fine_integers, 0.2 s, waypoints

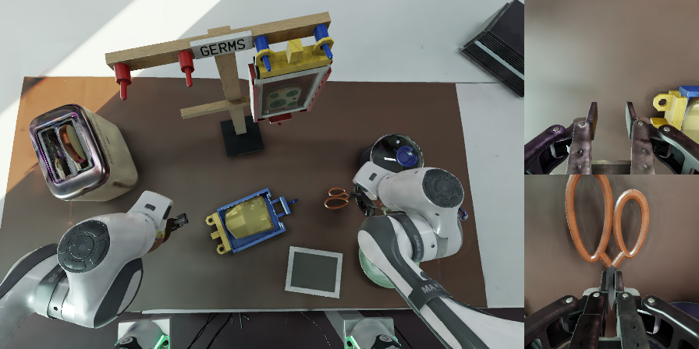R 511 -316 47, 1 0 -100, 99 10 1, 8. L 417 250 93, 0 0 -100, 39 -92 0, 36. Camera 470 4 763, 15 -2 -99, 0 -100 2
51090,-31573,4674,21031,23298,125,842,41654,25010,9270,-30740,-6270,-2,3555

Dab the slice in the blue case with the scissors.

51075,-31366,3093,20967,23026,-4,0,41633,25024,9279,-30734,-6274,-9,3536
